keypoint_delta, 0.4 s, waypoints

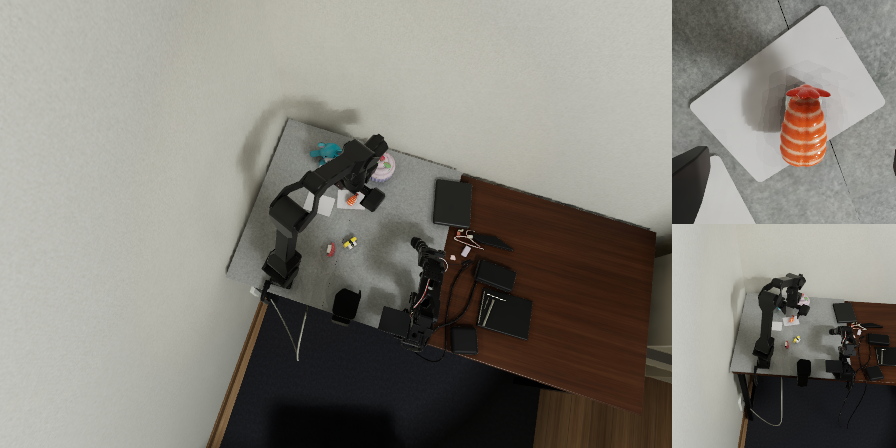R 59 1125 457, -1 100 -3, 78 -1 -63, 72. Camera 1183, 1 95 31, 100 -1 0

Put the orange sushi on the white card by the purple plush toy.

R499486500492501510512500493
